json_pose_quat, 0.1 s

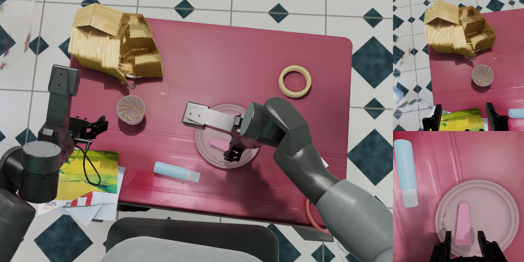R 373 -73 44, 5 19 -98, 97 -25 0, 42. L 372 237 195, 57 -7 -82, -13 -99 0, 70. Camera 93 -13 1279, 24 2 -97, 7 -100 0
{"right": {"position": [0.373, -0.073, 0.044], "rotation": [0.060, -0.786, -0.609, -0.081], "gripper": 0.042}, "left": {"position": [0.372, 0.237, 0.195], "rotation": [0.018, 0.951, -0.063, 0.301], "gripper": 0.070}}

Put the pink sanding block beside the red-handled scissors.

{"right": {"position": [0.373, -0.070, 0.026], "rotation": [0.060, -0.787, -0.608, -0.079]}}
